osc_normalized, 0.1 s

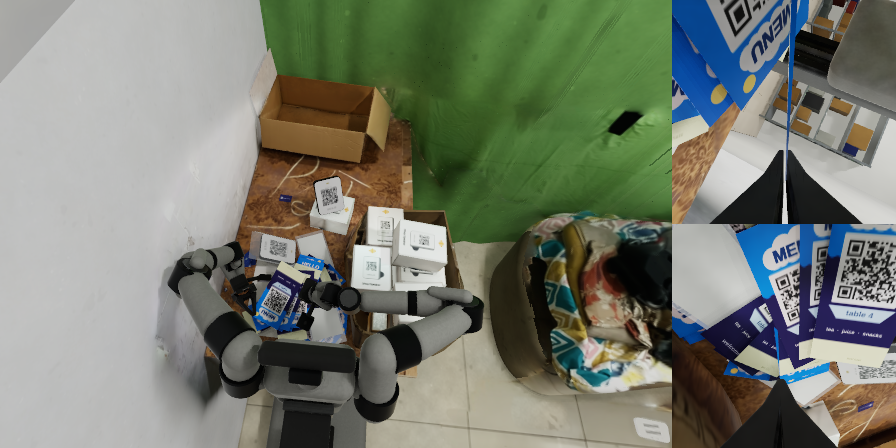R 258 34 199, 23 20 -95, 27 93 26, 0. L 215 240 106, -77 -52 -38, -14 -43 89, 1. Camera -118 -45 1298, 51 2 -86, 8 -100 2

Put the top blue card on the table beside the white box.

[0.000, 0.000, 0.000, 0.000, 0.000, 0.000, 1.00, 0.021, 0.002, 0.075, 0.063, -0.027, -0.006, 1.00]
